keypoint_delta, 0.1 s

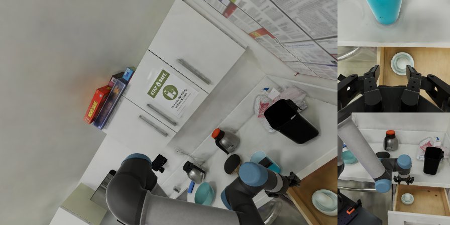R -37 646 564, 9 92 37, 97 0 -24, 52. Camera 687, -12 8 99, 58 82 0

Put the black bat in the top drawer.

R468437526492504490501503491
